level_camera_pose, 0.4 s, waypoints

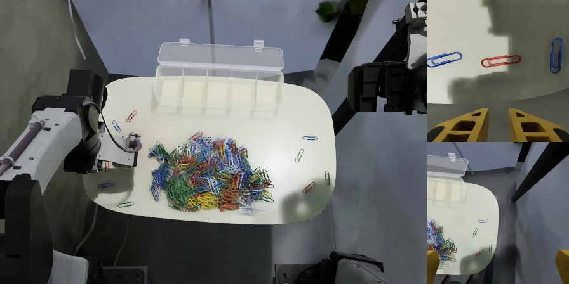R 261 552 270, -1 87 49, 100 -2 5, 94. L -257 840 242, -18 98 -1, -3 -1 -100, 14. Camera 878, 0 95 31, 100 0 0
R565638317499587549600498505094 L436710311482598499497499400014

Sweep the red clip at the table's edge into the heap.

L438718309483598496498496400014
